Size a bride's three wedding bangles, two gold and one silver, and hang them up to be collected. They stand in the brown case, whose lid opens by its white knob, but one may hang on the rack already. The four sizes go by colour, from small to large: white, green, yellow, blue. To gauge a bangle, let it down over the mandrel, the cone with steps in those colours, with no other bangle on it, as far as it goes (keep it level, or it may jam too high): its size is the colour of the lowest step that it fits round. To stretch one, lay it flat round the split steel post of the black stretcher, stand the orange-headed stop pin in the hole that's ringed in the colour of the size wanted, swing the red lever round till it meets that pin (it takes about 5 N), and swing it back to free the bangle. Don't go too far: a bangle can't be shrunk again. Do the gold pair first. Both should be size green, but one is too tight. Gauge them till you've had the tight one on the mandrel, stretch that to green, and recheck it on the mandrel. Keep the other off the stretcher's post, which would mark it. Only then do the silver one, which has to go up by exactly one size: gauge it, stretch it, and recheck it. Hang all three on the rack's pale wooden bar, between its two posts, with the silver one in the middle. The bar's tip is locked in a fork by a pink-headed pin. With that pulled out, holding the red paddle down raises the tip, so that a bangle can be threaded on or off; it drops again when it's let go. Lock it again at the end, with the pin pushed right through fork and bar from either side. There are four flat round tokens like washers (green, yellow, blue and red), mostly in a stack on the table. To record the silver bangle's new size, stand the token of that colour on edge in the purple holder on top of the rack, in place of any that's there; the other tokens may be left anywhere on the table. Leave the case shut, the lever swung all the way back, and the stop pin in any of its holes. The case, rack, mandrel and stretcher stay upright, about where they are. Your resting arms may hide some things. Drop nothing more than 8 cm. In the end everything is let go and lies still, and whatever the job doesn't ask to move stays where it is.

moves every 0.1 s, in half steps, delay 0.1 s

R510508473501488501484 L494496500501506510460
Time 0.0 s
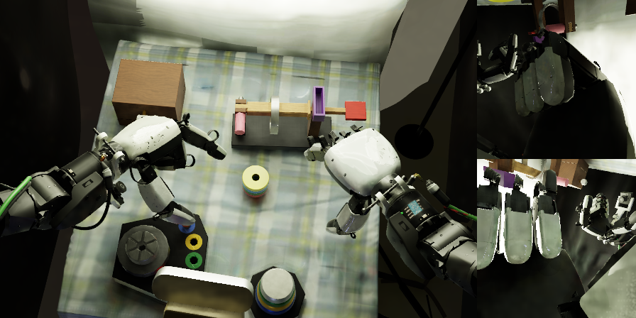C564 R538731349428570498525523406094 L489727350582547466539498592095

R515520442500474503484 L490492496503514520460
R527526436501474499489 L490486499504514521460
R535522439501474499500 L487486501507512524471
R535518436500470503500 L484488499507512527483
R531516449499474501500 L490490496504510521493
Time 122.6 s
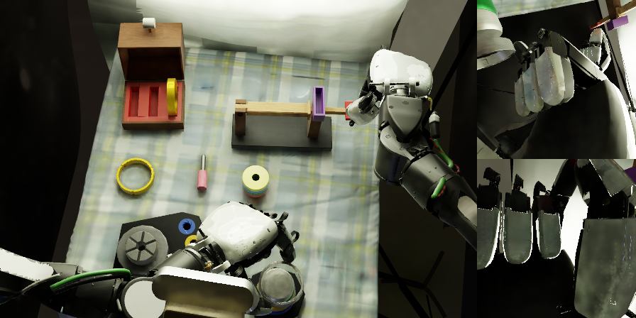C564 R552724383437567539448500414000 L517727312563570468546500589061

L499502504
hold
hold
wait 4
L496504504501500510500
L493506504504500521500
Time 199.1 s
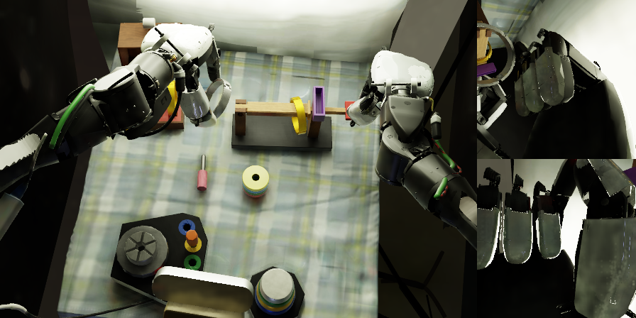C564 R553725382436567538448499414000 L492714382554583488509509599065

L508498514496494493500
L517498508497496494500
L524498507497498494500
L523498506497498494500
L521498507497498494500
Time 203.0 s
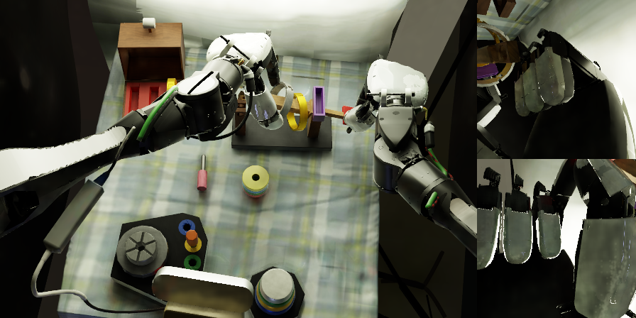C564 R553731383436567539448500415000 L518725385562578487503514599065

R504476501 L497526503
R504474501 L496526501
R506474503 L500524500
R503478503 L503516497
R503478503 L504512496
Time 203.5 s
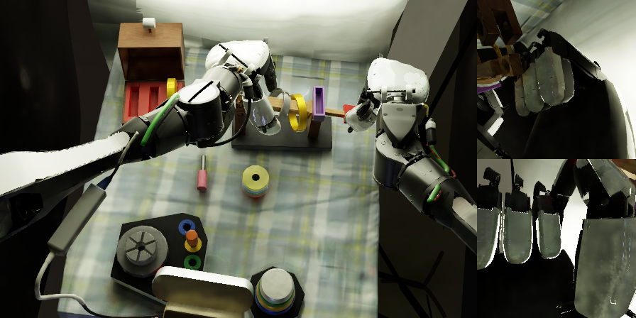C564 R553730382437568537449499414000 L516730386561578488502513599065

R506474503 L504510499
R504474504 L504510499
R507474504 L504510499
R508472503 L503508500
R507476504 L500504500
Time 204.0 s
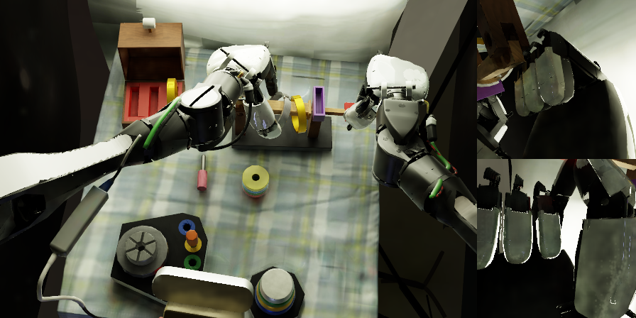C564 R552727382436568536449498414000 L517732386561578488503514599065

R508482506
R510486504
R508486503
R508486503
R510486504
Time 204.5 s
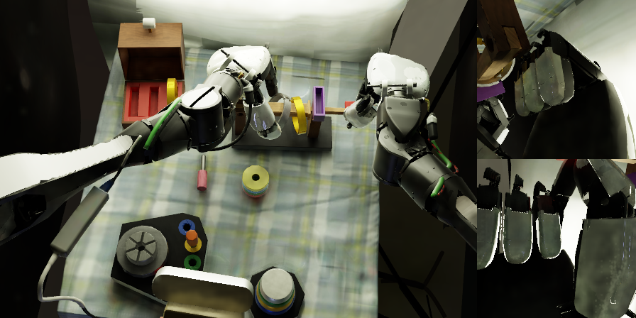C564 R552726382436567537449499414000 L517733386561578487503514599065

R508490503
R504494501
hold
hold
hold
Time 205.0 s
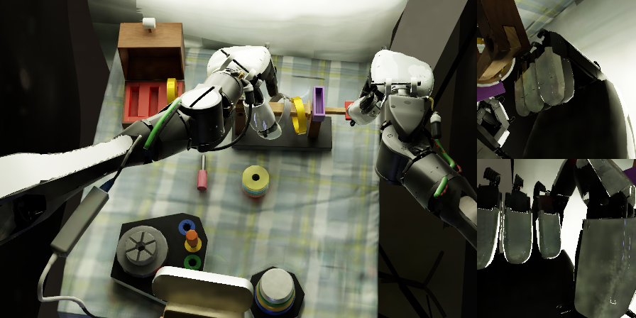C564 R553724383436567538448499414000 L517733386561578487503514599065

hold
L500500500500500500522
L500500500500500500522
L500500500501500501514
L500500500501500501509
L501500499500500500506
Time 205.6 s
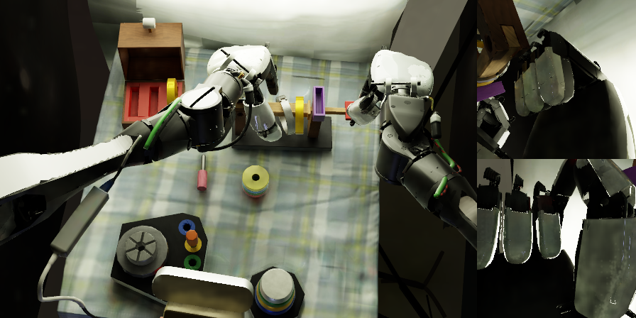C564 R553724383436567538448499414000 L517733386561578488503513599075

L501500499500500500505
hold
hold
hold
hold
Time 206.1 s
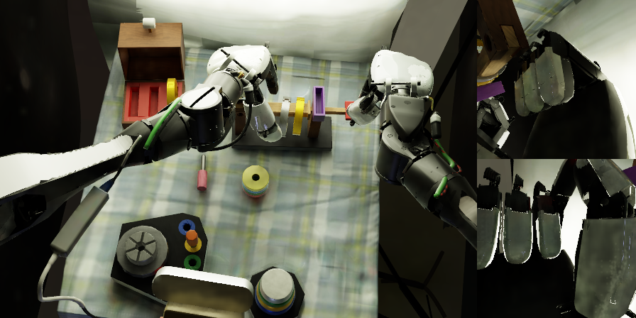C564 R553724383436567538448499414000 L517733386561578488503513599076

L499472504
L496442507
L480422511506498497500
L459418516508496497500
L429460514511496500500
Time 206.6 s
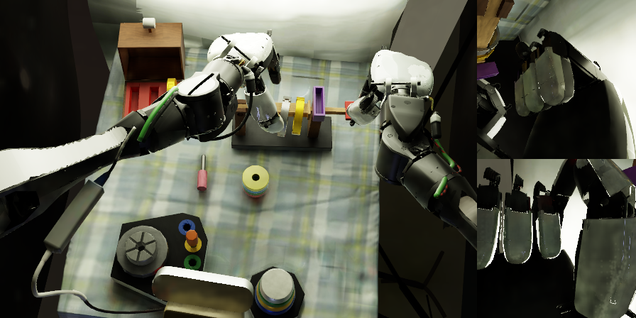C564 R553724383436567538448499414000 L516722386561578488504512599076

L415494514513494501500
L407516509510496504500
L434516504507496504500
L436512507506498503500
L429514509507498504500
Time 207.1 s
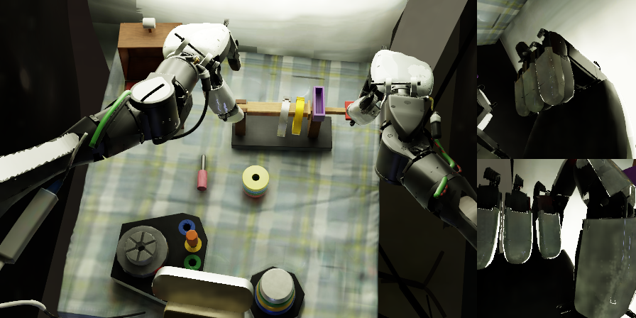C564 R553724383436567538448499414000 L500721389560580498501502600076

L421518509508498503500
L432514509506496503500
L431516510504498504500
L432514511506500506500
L432516509506500506500
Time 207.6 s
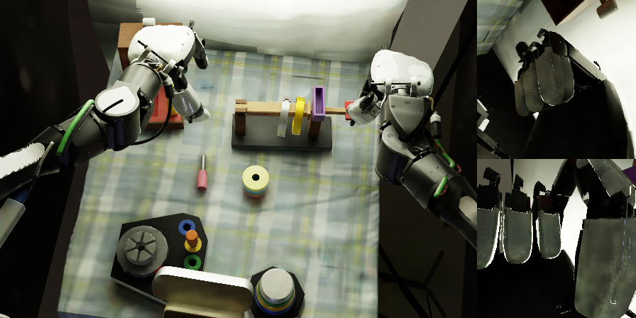C564 R553724383436567538448499414000 L486724391559581503500496600076

L436514510504498504500
L458510506
L473516507
L483520509501500501500
L483524509
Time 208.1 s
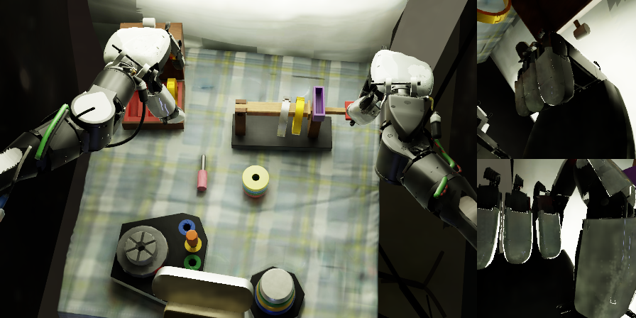C564 R553724383436567538448499414000 L477727393557582505500493600076

L487522507
L492520506
L493518504
L493516504501500501500
L493516504
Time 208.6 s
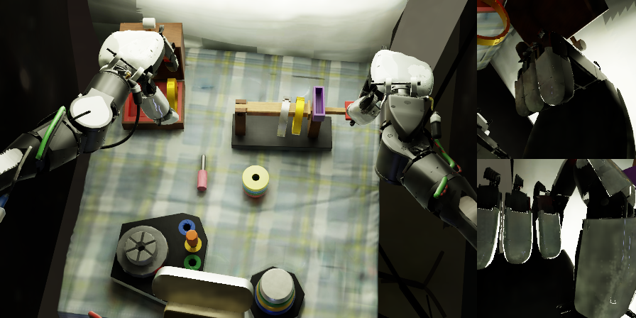C564 R553724383436567538448499414000 L474731394557582506500493600077

L492514503
L496510501
L499504501
hold
hold
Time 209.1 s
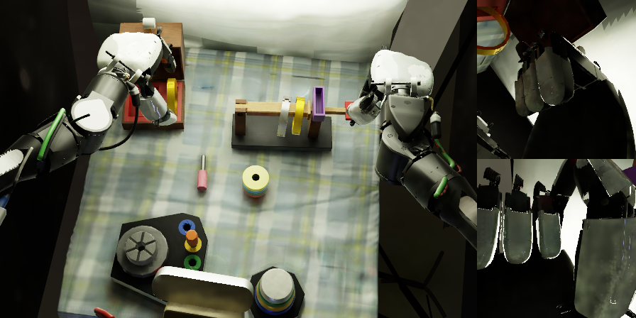C564 R553724383436567538448499414000 L473733395556582507500492600077

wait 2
L500514503499500501496
L501524507
L501524507
L501522507
L500518506
L499516507
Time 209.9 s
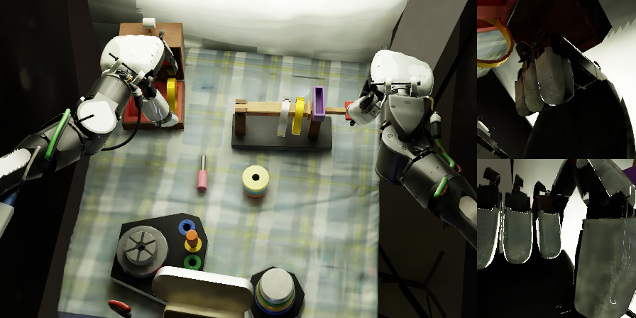C564 R553724383436567538448499414000 L473737397556583506500493600077

L500516506
L500516506
L500516506
L500510503
L499504501
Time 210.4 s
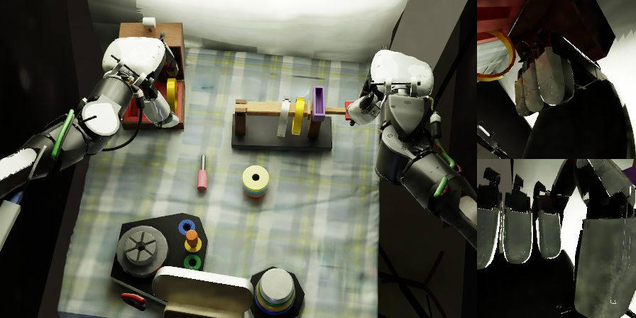C564 R553724383436567538448499414000 L473740398556583506500493600077

hold
hold
L500502500500500500475
L500502500500500500475
L500500500500500500484
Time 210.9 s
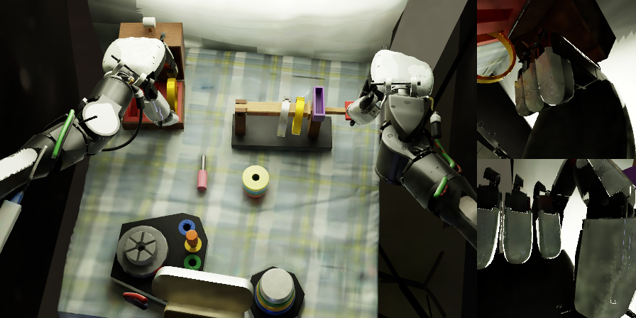C564 R553724383436567538448499414000 L473740398556583506500493600065

L500500500500500500493
L500500500500500500493
L500500500500500500493
L500500500500500500504
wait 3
L500474497
L500450492
L504428473
L506418458501498499500
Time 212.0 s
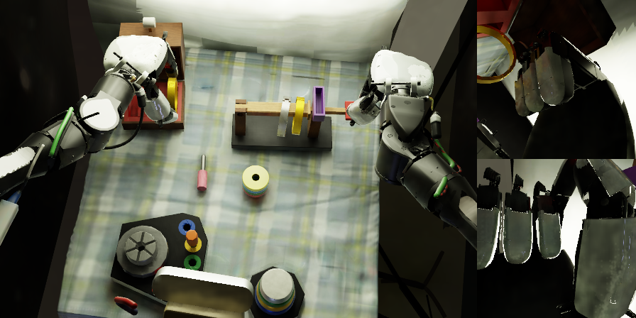C564 R553724383436567538448499414000 L474736396554584505501494600061

L535424459493500507500
L562432469486500514500
L590426477482502513500
L606422476479508516500
L590440486486506508500
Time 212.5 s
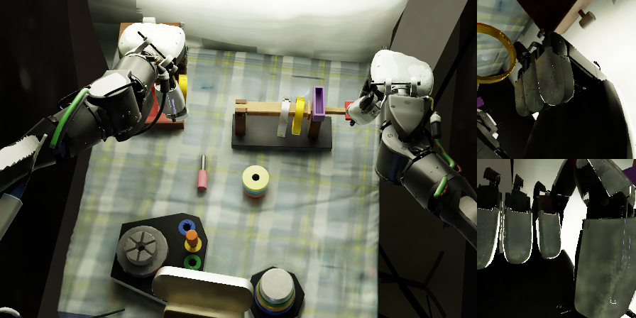C564 R553724383436567538448499414000 L482721388541591494501506600061

L565464497494502500500
L535486499496500501500
L517494500
L516492501499500501500
L518492499497502503500
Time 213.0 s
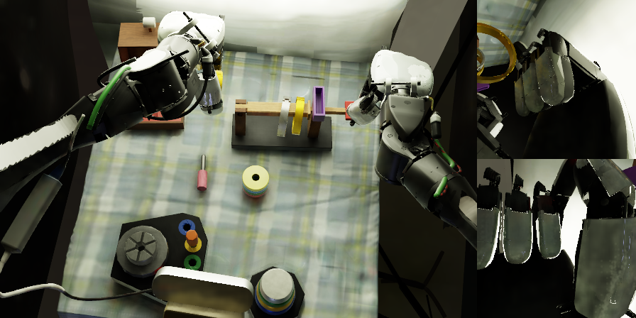C564 R553724383436567538448499414000 L494715386538592488503512599061

L518490499
L518490499
L514492500
L508496500
L503496500
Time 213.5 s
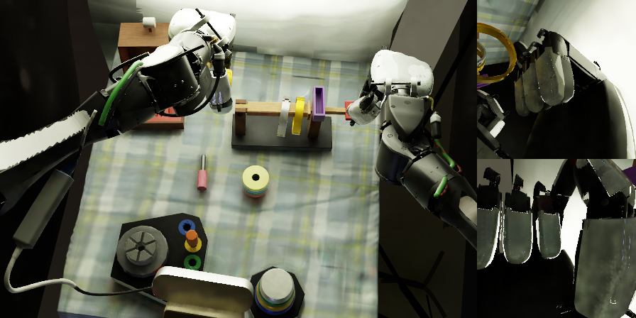C564 R553724383436567538448499414000 L497714386537592487504513599061

hold
hold
R500510500
R500520500
R500526500 L501498501499500501500
R499532499
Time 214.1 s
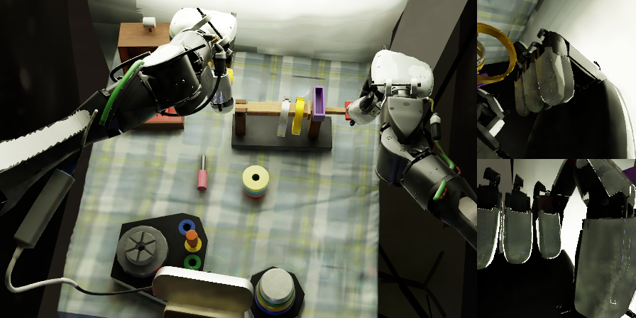C564 R553725383436566539448500415000 L497713386537592487504513599061

R497530500
R496530499
R496526499
R497522500
R497514500
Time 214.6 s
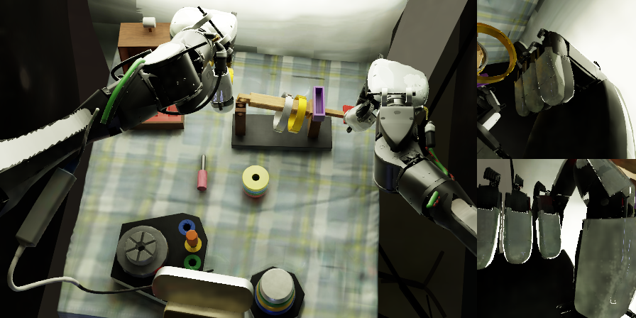C564 R552731383436566539448500415000 L497713386537592486504513599061

R499510499
R499508499 L520508500
R499506499 L541516499
R497506497 L555520496
R497506497 L561522493
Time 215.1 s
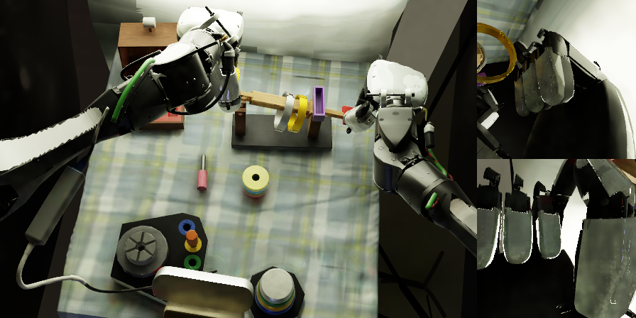C564 R552731383436566539448500415000 L501714387538592487502513599061

R497506497 L559524494
R499506499 L555526496
R499506499 L552532496
R496506499 L552534496
R497496497 L533536496
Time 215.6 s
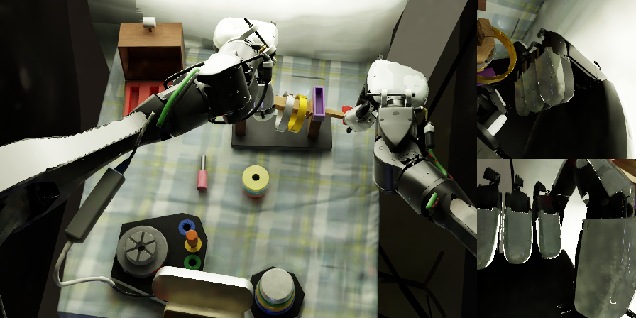C564 R552731383436566540448500415000 L514720386537592487503513599061

R499486499 L516534496
R499482499 L500532497
R503476503 L493532501
R501476501 L494530503
R503476503 L496526501
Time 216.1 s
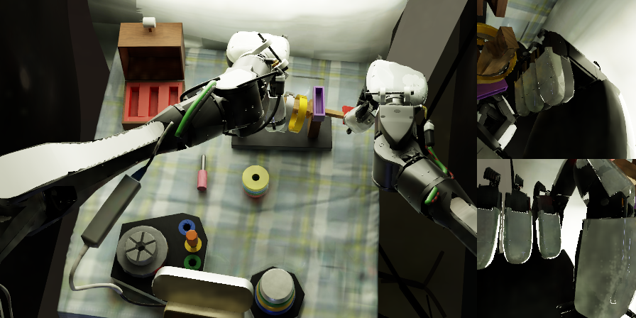C564 R552731382437568537448499414000 L517727386537592486504513599061

R503480503 L497518500
R503478503503502503500 L500516500
R504476501 L501516499
R504478501 L500514500
R504478501 L499512499
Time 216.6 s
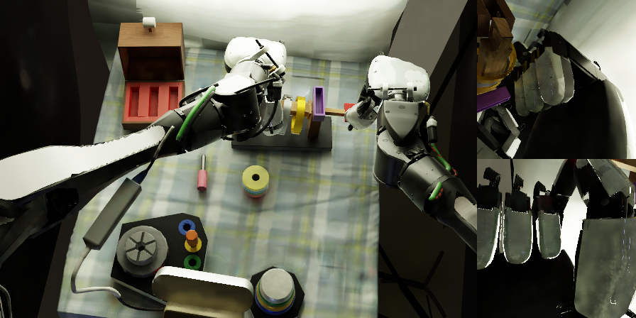C564 R552728382436567538448499414000 L516731386537592486503513599061

R504476501 L500510500
R503478503 L500506500
R503484503 L500504500
R504488501
R506490503
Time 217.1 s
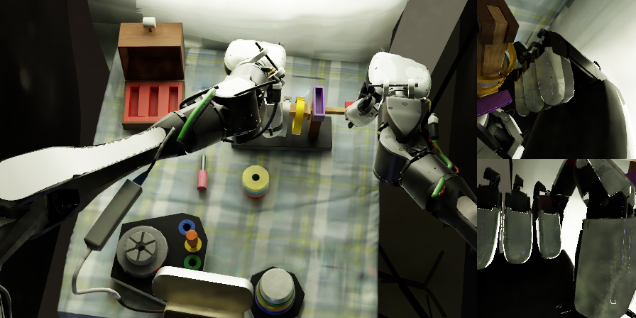C564 R552726382436567537449499414000 L516732386537592486503514599061

R506490503
R506490503
R506492503
R504496501
hold
hold
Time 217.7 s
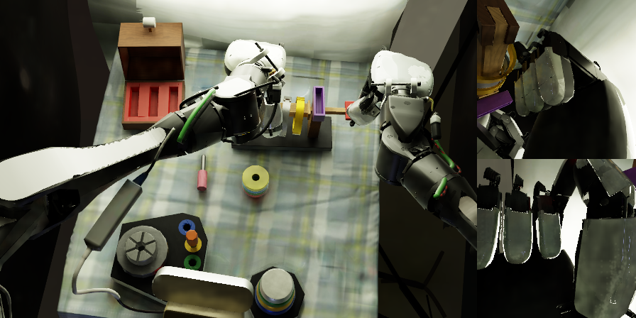C564 R553725382436566538448499415000 L516733386537592486503513599061

hold
hold
R511496489507486501540 L500500500500500500522
R523494475514470500540 L501500499500500500522
R535498459508464497540 L500500500500500500514
R544504450501464493537 L500500500500500500509
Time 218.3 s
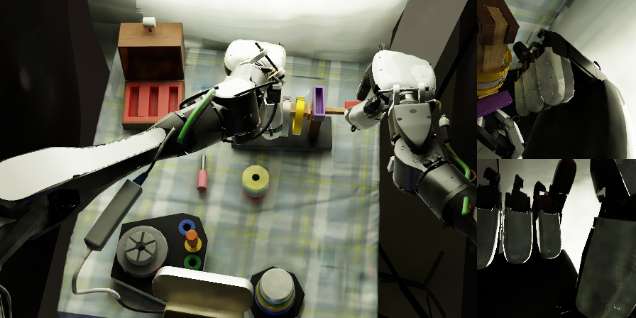C564 R553722381430562534460505408024 L516733386537592486503513599068

R538498456496462493528 L506472503500500500507
R534500458490462490519 L510444507500500500505
R527496465486466489512 L513424510504504499505
R524494467483468486508 L510420507507508499505
R508486472477478483506 L496452493510520499500
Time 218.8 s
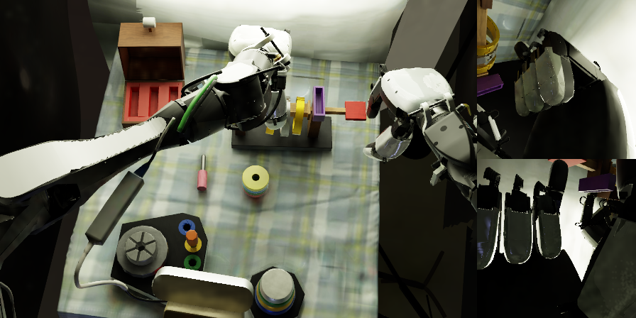C564 R558723370427568505493500400050 L518723387536592487506512599072

R501486470473482473505 L484482484516530499500
R486486466473486462505 L470502479517534500500
R469482466475492460505 L462506476516534501500
R445484462479496462505 L462504473516534501500
R431490459482498465500 L460504472517534503500
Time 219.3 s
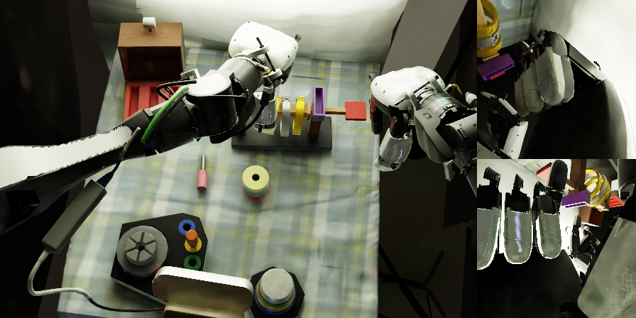C564 R558720362445582484498480402052 L516718382532594490533499594072

R428496459489500463500 L458506472517534503500
R429498458493504462500 L455508472516534504500
R449498472496500476500 L450510473517534506500
R470500487497494492500 L449514475517534506500
R490500499 L446518472513534507500
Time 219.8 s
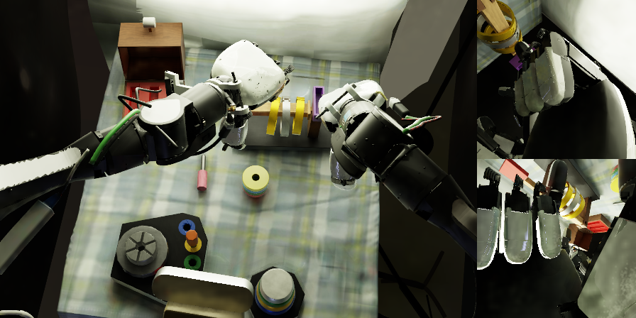C564 R544719354466592478490473404052 L509720375526596496561486578072

L443522472511534508500
L445524470511534508500
L446528469510536510500
L452530466508536511500
L453530468508534511500
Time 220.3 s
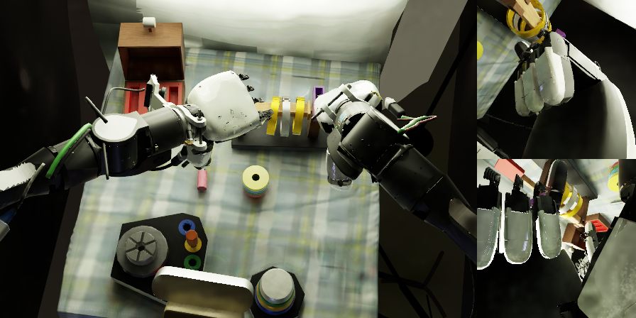C564 R544719354466592478490473404052 L498726368518598500584485552072

L460532466507534513500
L465534465506536511500
L470534470507536513500
L475534472507536513500
L477534477507534513500
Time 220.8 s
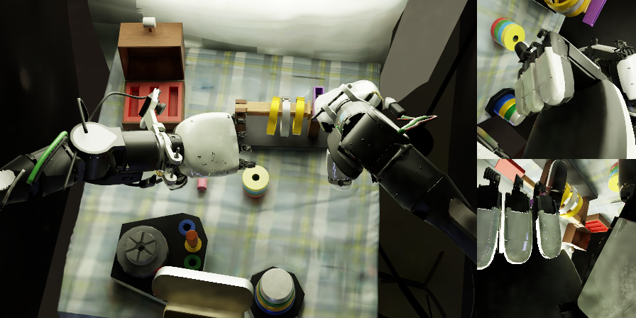C564 R544719354466592478490473404052 L492733359508600503598492520072

L483530480506532511500
L490520487504520507500
L497520497501510504500
L500520503500506503500
L499520504501506501500
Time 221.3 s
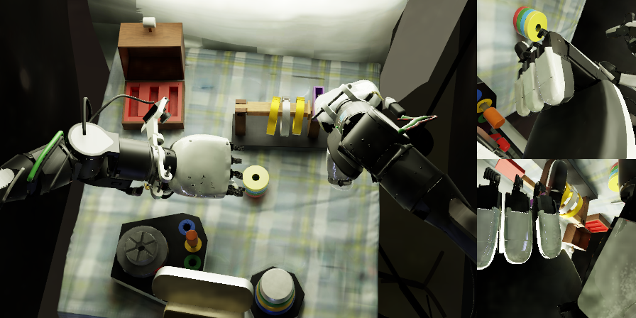C564 R544719354466592478490473404052 L489739356502600507600498502072

L499518504
L499518504499504501500
L499516504
L501516504500504503500
L501512501
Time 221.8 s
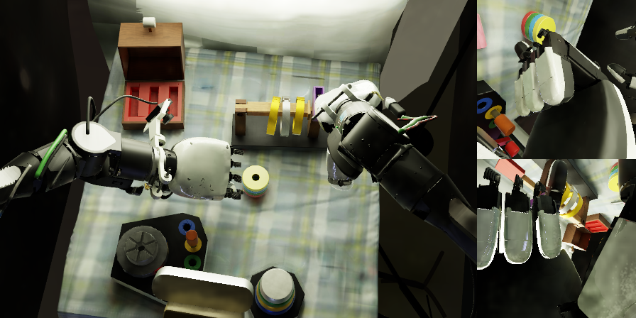C564 R544719354466592478490473404052 L488743357501600508600500498072

L501506501
hold
hold
hold
hold
L501508504500500500460
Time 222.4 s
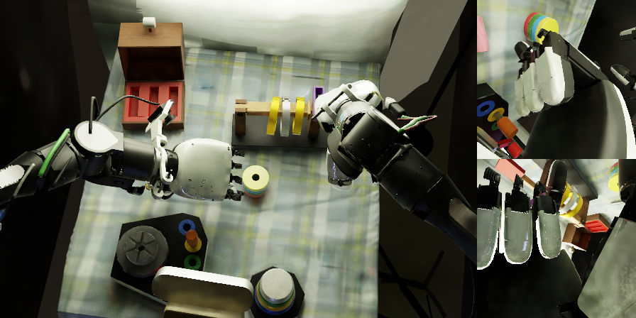C564 R544719354466592478490473404052 L488744357500600508600500497072

L500514508500500500460
L500516508500500500467
L500514508500500500483
L501512510500500500493
L501512510
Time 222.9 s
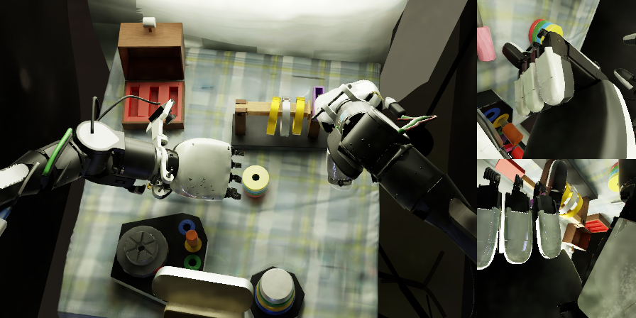C564 R544719354466592478490473404052 L488747359500600508600500496031

L501512510
L501510507
L501506504
hold
hold
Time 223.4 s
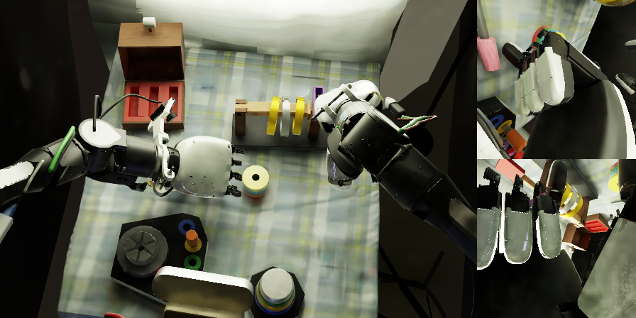C564 R544719354466592478490473404052 L488749361500600508600500496031

hold
L501502499500500500471
L501504499500500500471
L501504499499500499484
L500504500500498500490
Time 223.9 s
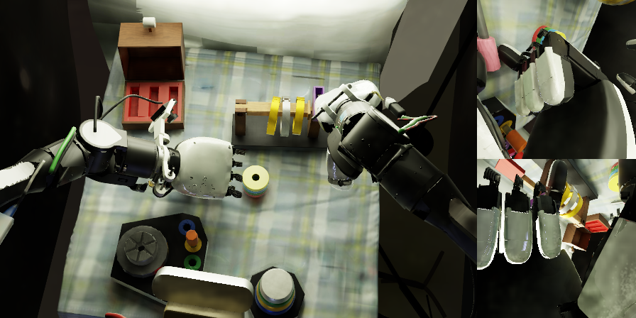C564 R544719354466592478490473404052 L489749361500600508600500496014

L497504500500498500490
L499504499499500501490
L496504499
L497502497
L499504499
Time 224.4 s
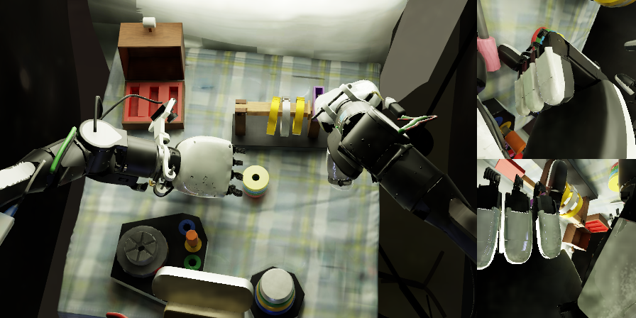C564 R544719354466592478490473404052 L489749361501600508600500497014

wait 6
L499478499
L500454500
L524430507507500493490
L544412518516498484490
L565414517518498482490
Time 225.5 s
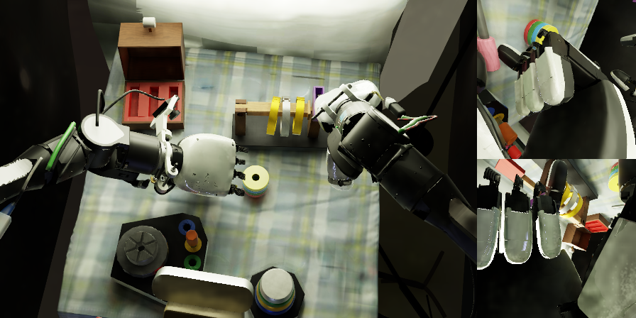C564 R544719354466592478490473404052 L491744360500600508600500496014

L576420514518500482490
L558442518513500487490
L535464521507500490490
L520478523506500494490
L511482523504498496490
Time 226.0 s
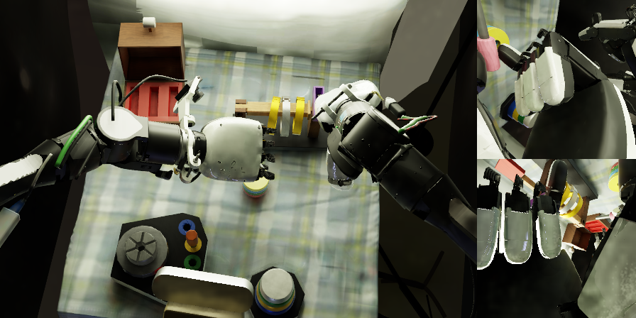C564 R544719354466592478490473404052 L502732363509598516600492496014

L511482523504498496490
L513480521504500496490
L513480521506500494490
L511482517504500493490
L507484513
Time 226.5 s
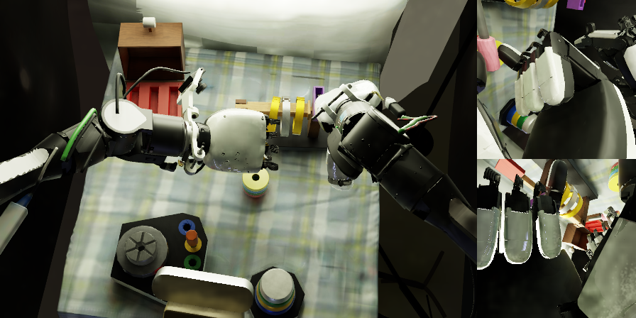C564 R544719354466592478490473404052 L504732366509598518600491496014

L504486510
L504486507
L504486507
L503486506
L501488504
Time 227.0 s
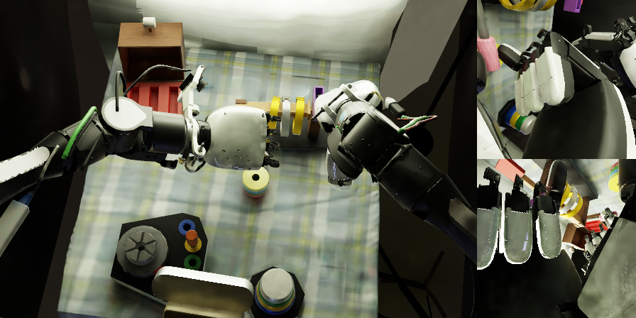C564 R544719354466592478490473404052 L504731367511598518599490496014

L500492503
L500496503
hold
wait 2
L497502503503498503490
L496504504506498503490
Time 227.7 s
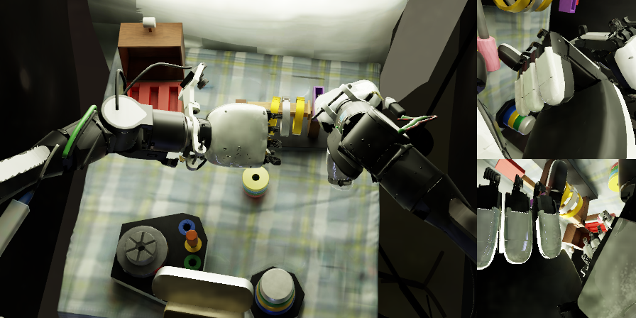C564 R544719354466592478490473404052 L505730368511597519599489496014

L496502504
L497502503
L499502504
L500502506
L499502507
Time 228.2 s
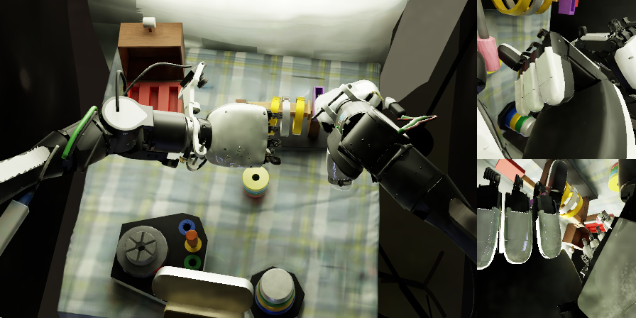C564 R544719354466592478490473404052 L504730369511597522599490496014

L499502507
L501502507
L503500508
L503500508
L501500510
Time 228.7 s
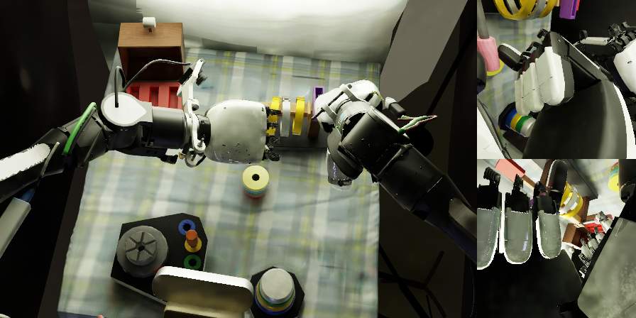C564 R544719354466592478490473404052 L504730370511597521599490497014

L500500508
L500498506
L501498504
L501498504
L500498506
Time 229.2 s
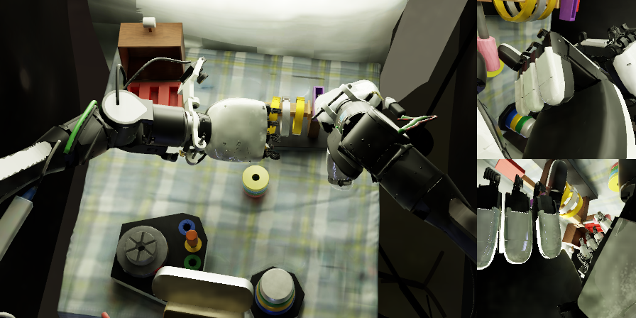C564 R544719354466592478490473404052 L504730370510597520599490496014

L501498504
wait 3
L500500503
L499502504501498501490
L499502510
L499502513
L500500514
L500500514
